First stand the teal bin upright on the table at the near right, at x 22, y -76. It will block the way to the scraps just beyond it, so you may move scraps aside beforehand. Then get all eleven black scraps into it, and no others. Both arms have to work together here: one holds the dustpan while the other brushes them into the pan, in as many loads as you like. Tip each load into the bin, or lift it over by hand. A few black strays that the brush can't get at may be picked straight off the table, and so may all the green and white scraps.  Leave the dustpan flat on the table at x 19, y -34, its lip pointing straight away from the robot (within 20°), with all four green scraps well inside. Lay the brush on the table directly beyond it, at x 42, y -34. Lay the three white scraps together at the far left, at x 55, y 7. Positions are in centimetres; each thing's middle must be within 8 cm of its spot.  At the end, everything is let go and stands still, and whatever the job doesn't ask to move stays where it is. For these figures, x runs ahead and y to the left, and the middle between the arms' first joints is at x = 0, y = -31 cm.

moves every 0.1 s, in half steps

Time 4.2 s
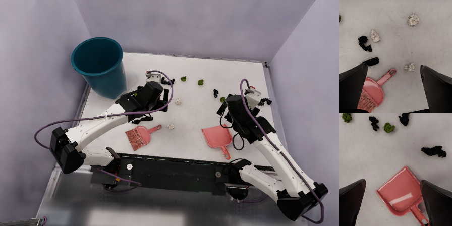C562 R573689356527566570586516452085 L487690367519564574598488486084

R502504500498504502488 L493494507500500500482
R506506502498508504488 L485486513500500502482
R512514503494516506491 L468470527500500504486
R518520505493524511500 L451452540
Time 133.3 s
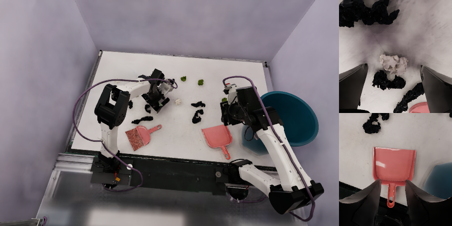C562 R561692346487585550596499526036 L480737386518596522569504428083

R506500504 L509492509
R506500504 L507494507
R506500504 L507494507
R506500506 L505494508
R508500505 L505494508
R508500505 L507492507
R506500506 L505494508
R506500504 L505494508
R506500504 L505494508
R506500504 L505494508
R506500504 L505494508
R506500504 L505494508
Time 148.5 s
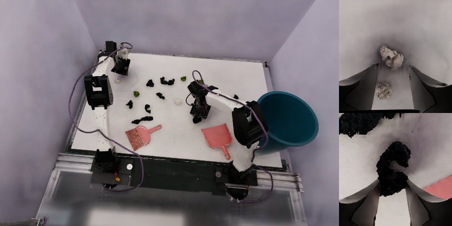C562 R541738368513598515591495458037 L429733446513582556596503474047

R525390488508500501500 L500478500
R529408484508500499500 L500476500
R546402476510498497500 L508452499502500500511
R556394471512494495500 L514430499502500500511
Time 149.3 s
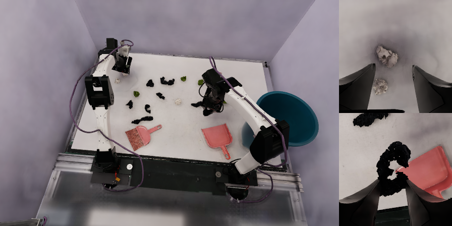C562 R550707366509596528593502463037 L433729446514582555596501473057

R534426479509486493500 L573424490512496499500
R534422479509484493500 L577424490514494499500
R536406479512484497500 L588424491518492499500
R529418484514486499500 L571426506520492498500
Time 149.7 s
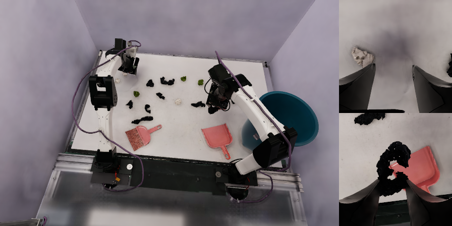C562 R554696365509594532595502469037 L444727442516582554596500472057

R526418480512486499500 L575430510522492498500
R522422476510484499500 L575434512524490498500
R524412476510482501500 L585438507524488498500
R518424480510484503500 L571434508522488500500
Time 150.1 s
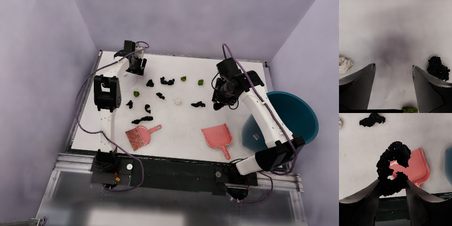C562 R556686364508593536596503474037 L454727442516581557596500473057

R524424474510484503500 L581428512524490498500
R526424474510484501500 L581426512526490498500
R530416476512484499500 L585428509526488496500
R522428478510486499500 L569430509524488496500
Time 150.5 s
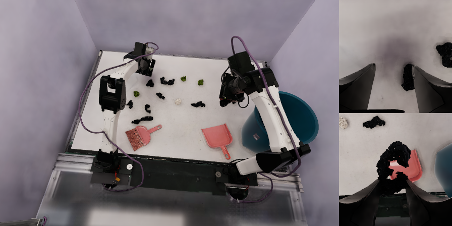C562 R561673363505590543598505480037 L468727441516578560596501473057

R532440473510490499500 L575430510526490496500
R542452469508494499500 L577430510526488496500
R554452468510500497500 L585430509526486496500
R542454473510500499500 L573430508524488494500
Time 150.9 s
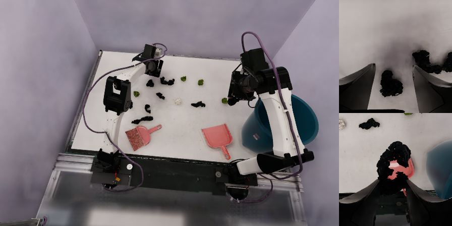C562 R568666360506589545598504480037 L480726440516575564597502475057

R546464472512504499500 L579432508524490494500
R558478473510508497500 L579434512524488494500
R572488472510514497500 L585436513526486494500
R558496477508512497500 L572438518524488494500
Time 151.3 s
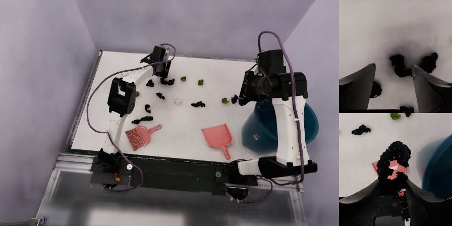C562 R578662357511586549596503473037 L491723439516572568597502476057

R557500479508512497500 L582448516524490494500
R559500485510514497500 L583462513520488494500
R573498486512518497500 L587474513520486494500
R560494493512514497500 L573478512516488495500
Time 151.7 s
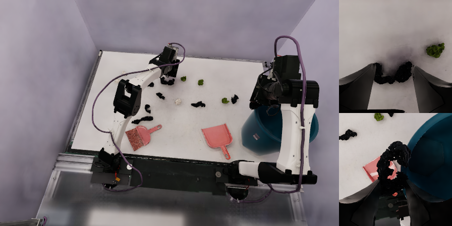C562 R590662353518585549592502462037 L504720439517567572597501476057

R560492493514512495500 L573482508516488497500
R562494493514512495500 L569482511516488497500
R577496488514516495500 L573482512518486497500
R559494491512512495500 L557482507514488497500
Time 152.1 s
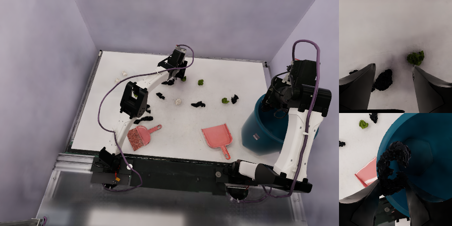C562 R602661349526583549587501451037 L515722439517564575597501477057

R558492493512510495500 L548490502510490497500
R560496495512510495500 L536492503510490497500
R576498492512514495500 L533492507510488497500
R582516493506516498500 L525492508508488499500
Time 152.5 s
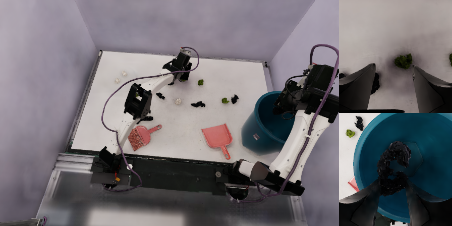C562 R614660346533582547581501441037 L520724439517563576598501478057

R572532500500510500500 L525488506508490499500
R551534510500504502500 L516484503506492500500
R531552516493498509500 L506480500506492500500
R516560519491496511500 L502478502506492500500
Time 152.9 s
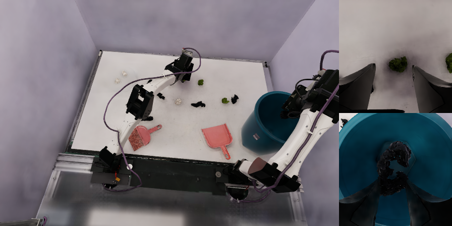C562 R622666344534584541577500437037 L522725439517562576598500478057

R507564517489496513500 L502478502506492500500
R507552515491496511500 L502478502506492500500
R507542513494498506500 L502478502506492500500
R507536511494498504500 L502478502506492500500
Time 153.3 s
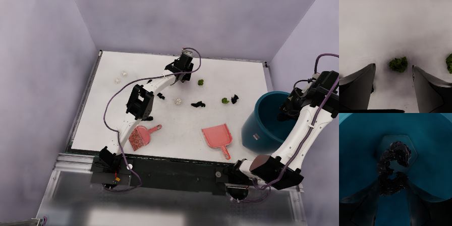C562 R622673344529589535578500437037 L522725439516562577598501480057

R505538510494498504500 L502478502506494500500
R505534510494498504500 L504480502504496500500
R505534510494498504500 L504480502
R505532508494498504500 L504480502
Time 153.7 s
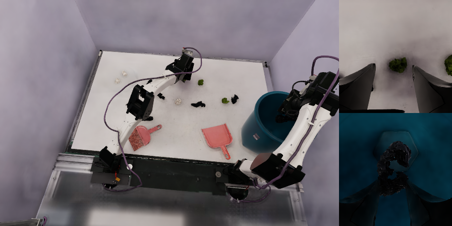C562 R622677343526591532578499437037 L522723439514561578598501482057

R505526508 L500488502
R508526505496500502500 L500494498
R510526505496502500500 L500494498
R508524505 L500494498
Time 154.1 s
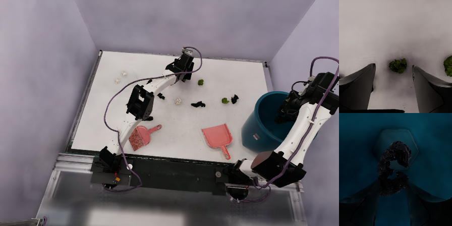C562 R622679343525592530578499437037 L522723440514560578598501482057

R506520506 L500494498
R506514506 L500494498
R506512506 L502494500
R505514508 L502494500
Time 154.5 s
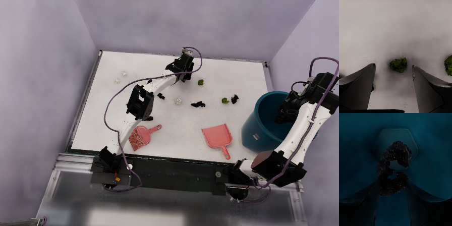C562 R622679343525592529578499437037 L522723439514561578598501482057

R505512508 L502492500
R504512506 L502496500
R504514506
R504514506
R505512508
R504512506
R504512506
R504512506
R504512506
R505512508 L502504500
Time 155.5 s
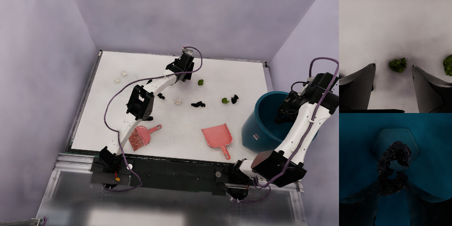C562 R623680343525593529578499437037 L523723439514561578598501482057

R504510506 L502510500
R504504506 L506526500
R502502504 L508538499
L508542501
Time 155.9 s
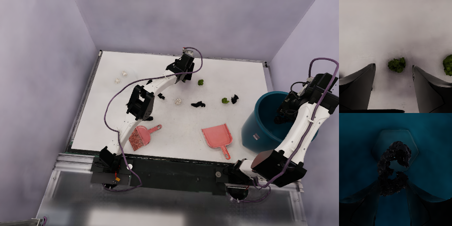C562 R623681344525592529578499437037 L523724439514561578598501482057

L506546502
L504544504
L502550504
L502550504
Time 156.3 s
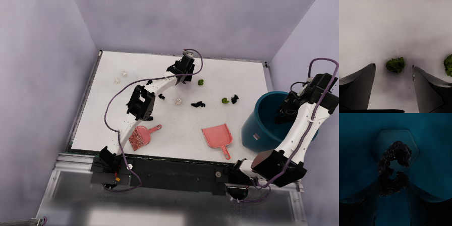C562 R623681344525592529578499437037 L524726439514560579598501482057

L502548504
L502548502
L502550500
L502544502
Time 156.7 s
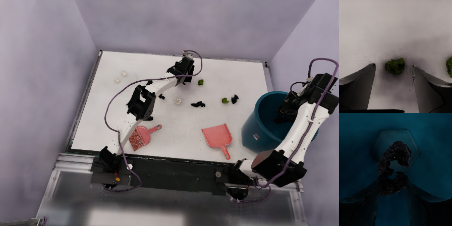C562 R623681344525592529578499437037 L524728439514560579598501482057

L502540502
L500536502
L500532502
L500530502
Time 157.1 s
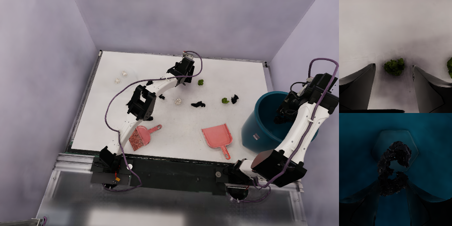C562 R623681344525592529578499437037 L524729439514560579598501482057

L500530500
L498532500
L498530500
L498532500
L500530500
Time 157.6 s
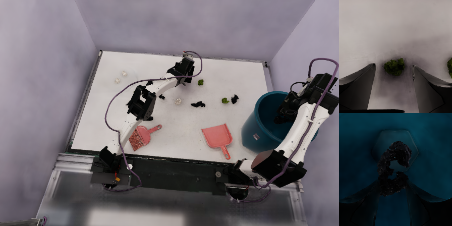C562 R623681344525592529578499437037 L524730439514560579598501482057

L500528500
L500528500
L498530500
L498530500
L500534500
L500540500
L500546500
L498552500
L498552500
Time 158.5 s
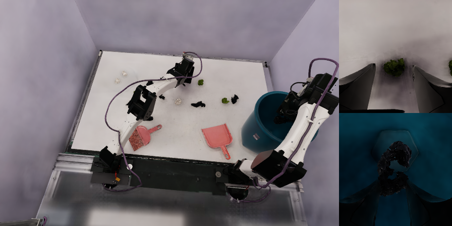C562 R623681344525592529578499437037 L524731439514560579598501482057

L498544500
L500536502
L500524502
L500516500
L500510500
L500504500
L500506500
L500506500
L500506500
L500506500
L500506500
L500506500
L500504502
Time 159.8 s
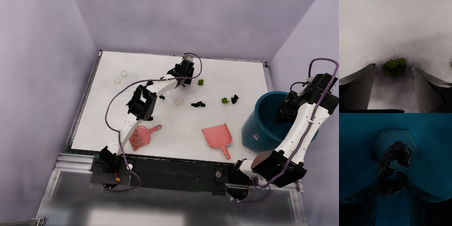C562 R623681344525592529578499437037 L524733439514560579598501482057

L500504502
L500506500
L498510500
L498512498
L498512498
L498512498
L498514498
L498516498
L496520498
L496522498
L496522498
L496522498
L496520498
L498516498
L498514498
L498512498
L498512498
L498510498
L498512498
L498512498
L498510498
L498510498
L498512498
L498510498
L498512498
L498510498
L498512498
L498512498
L498512498
L498508498500500500494
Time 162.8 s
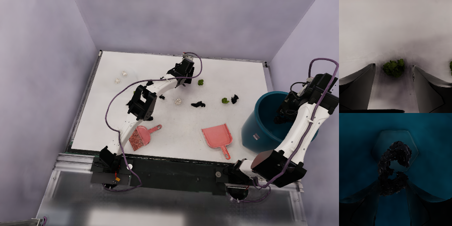C562 R623681344525592529578499437037 L524732439514560579598500482057

L498506498500500500494
L498502498500500500488
L498498500500500500488
L500496500500500500488
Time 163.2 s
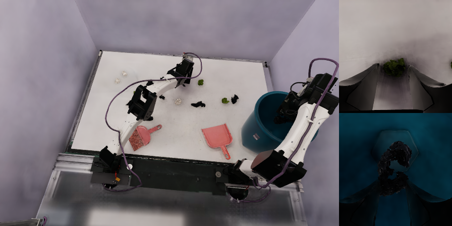C562 R623681344525592529578499437037 L524732439514560579598501482042

L500496500500500500488
L500496500500500500488
L500496500500500500488
L500496500500500500490
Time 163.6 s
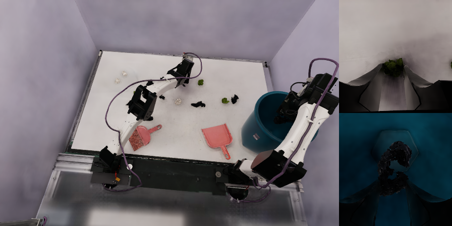C562 R623681344525592529578499437037 L524732439514560579598501482027

L500496500500500500494
L500496500
L500496500
L500496502
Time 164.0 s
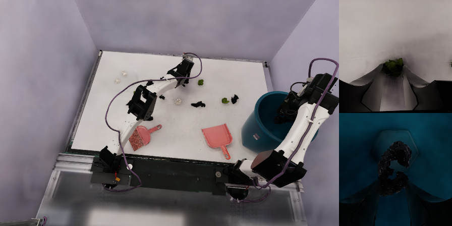C562 R623681344525592529578499437037 L524733439514561578598501482025

L500494502
L500494502
L500496502
L500496502
L500496502
L500496502
R500498500500500500525 L500488502502500500495
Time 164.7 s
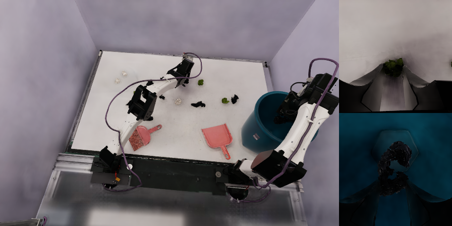C562 R623681344525592529578499437039 L524732439514561578598501482025

R500498500500500500525 L500480502502500500508
R500496500500500500519 L502458500502502500500
R500494500 L506438498502504498500
R502482502504500498500 L519422492504514496500
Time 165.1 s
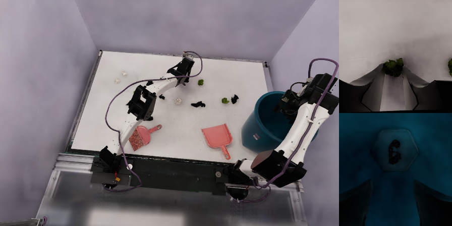C562 R623681343525592529578499437061 L524729439514560578598501482025

R502472502508500495500 L531414485508524495500
R502440504517500487519 L548420476509536493500
R504410506526500480519 L562416469513548489500
R504412506526500480514 L556416473515542489500
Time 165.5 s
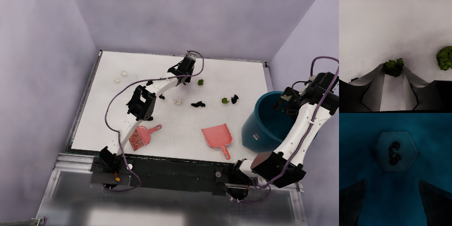C562 R623676344528590533577499437079 L529727436523561576596500470025

R495404512530498478500 L560422477519546484500
R485406519530498478500 L565426483523550482500
R488422521525498482500 L555436486521544484500
R471436538523498484500 L559438485521546482500
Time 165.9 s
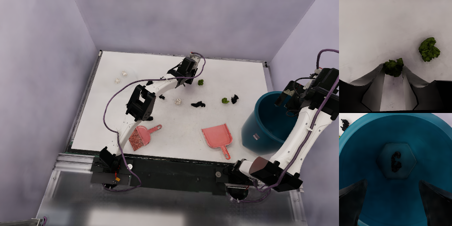C562 R622666346535583543578499438080 L535726433538558572589498455025

R460450551519498488500 L563432485523546482500
R458460558517498491500 L561430483523544482500
R459464567517500491500 L561430481523544482500
R464472573517504493500 L559430479523544482500
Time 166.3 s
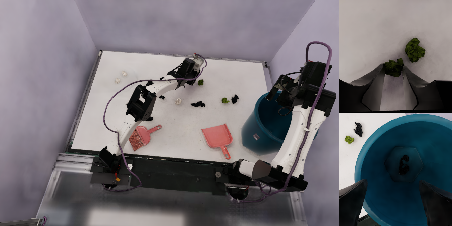C562 R613663353535581547582499442080 L541725431551553567581497441025

R457478584515504493500 L559432479523546482500
R470478571516504495500 L549434482519538482500
R472474571516506495500 L549440480519538484500
R468472573518506495500 L548446478519540484500
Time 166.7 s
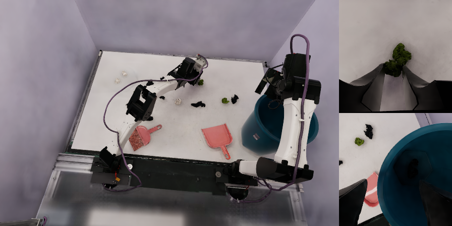C562 R605664362534581548583498444080 L547722429563548561571496430025

R456472582518504495500 L552450476519544484500
R462476571516502497500 L547454480517538487500
R466478571516504497500 L549464480517536487500
R464478573518504497500 L553472480517536487500
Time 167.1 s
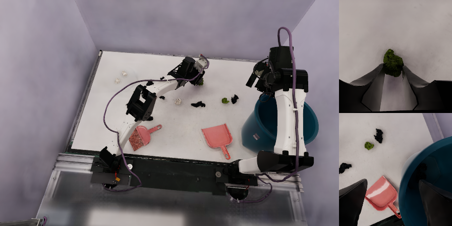C562 R598665371534580549584498446080 L551719427572543554561496421025

R451476584518502497500 L557484479517538487500
R461478569518502497500 L549494480513532489500
R472494571516508499500 L546518478511528491500
R477510568516512499500 L548532478509526491500
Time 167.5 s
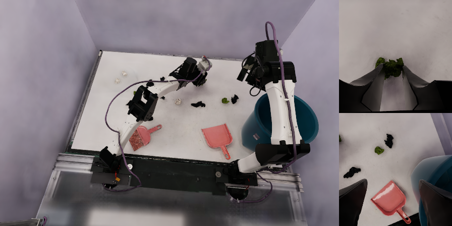C562 R591666379534579551584499446080 L557720424578539548553497415025

R481512564516512497500 L545526482511522491500
R489536559512514497500 L541530485509518491500
R506560550508520497500 L533526485509514493500
R515572543508524499500 L529520490509512491500
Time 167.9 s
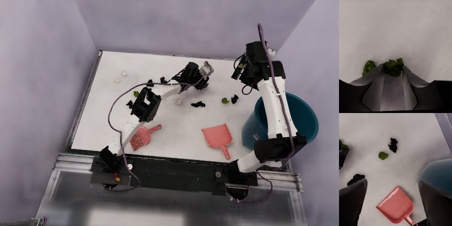C562 R589673385537578550581499442080 L561727422581539545549497413025

R519578543508526499500 L524514494509512491500
R524576544510528499500 L518514495507510493500
R528576544512528499500 L514514495507510493500
R523556538512524499500 L512506495507510493500
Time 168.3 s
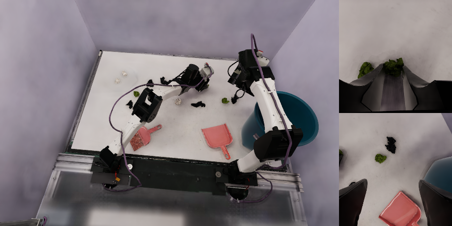C562 R591688387541580544575498434080 L562729422581537545549498413025

R527556538512524497500 L512502495507510493500
R529558538512526497500 L511504493506510496500
R533572537510528497500 L509508491504510498500
R529564532506524498500 L509508489504510498500
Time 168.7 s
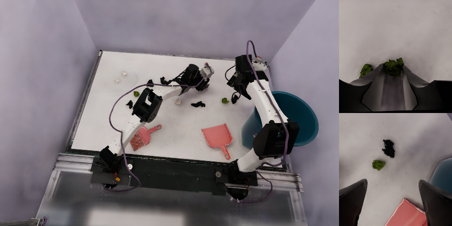C562 R594698390545580540569498427080 L562729423582536545549498413025

R529564532508524497500 L509506491504510498500
R529564532510526497500 L509504491504510498500
R533576531508528497500 L509504491504510496500
R530562528506524498500 L509504491504510496500
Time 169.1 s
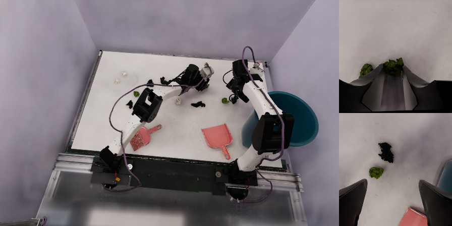C562 R597709392548580535561498421080 L562729423582536545549498413025

R526566530506522496500 L509504491504510498500
R523566532508520495500 L509504491504510498500
R521572534508520495500 L509504491504510496500
R517578535506518496500 L509504491504510496500
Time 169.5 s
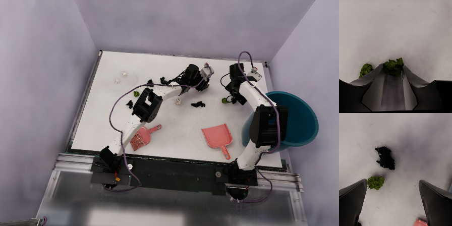C562 R599721395550581531555498416080 L562729423582536545549498413025

R513570535506514496500 L509504491504510496500
R511556533508512495500 L509504491504510496500
R510534527509508493500 L509504491504510496500
R510528521507506493500 L507504491504508498500
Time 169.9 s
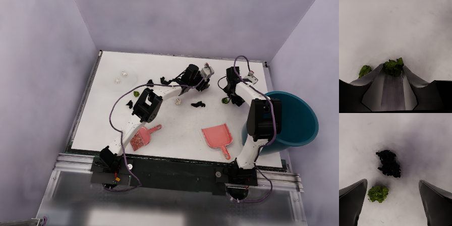C562 R599729398551581529552498414080 L563729422583535544548498412025

R507526515506506494500 L504506494502506500500
R509528515506506494500 L502508494
R509530511504504494500 L500510494
R509526507504504494500 L500510496
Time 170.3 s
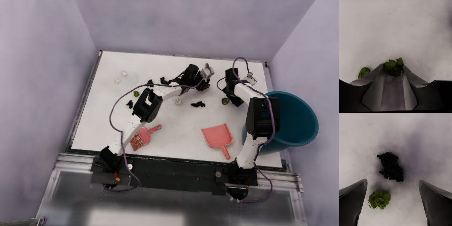C562 R600733399552580530551499414080 L563728422584534543546499411025

R509520507504504494500 L500510496
R509518507504504494500 L500510496
R511522507502504494500 L500508496
R510520503502504494500 L500506496
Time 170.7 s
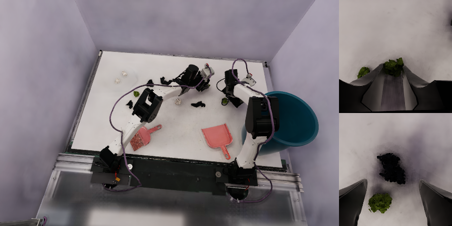C562 R600735400552580531550500414080 L563729422584534542546499411025

R510518503502504494500 L500506496
R508512501502504494500 L500504496
R508508503502502494500 L500504496
R510506503502502494500 L500506496
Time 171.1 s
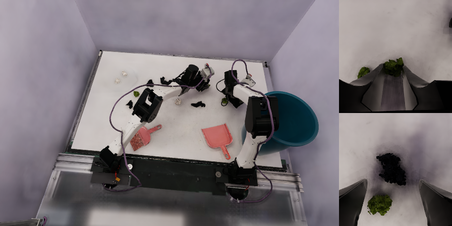C562 R600736400552580531550501414080 L563729422584534542546499411025

R510508501500502494500 L500506496
R510506501500502494500 L498506496
R508506501500502494500 L500506496
R508506501500502494500 L500504496
R508506501500502494500 L500504496
R510506501500502494500 L500506496
R510506501500502494500 L500506496
R508506501 L500506496
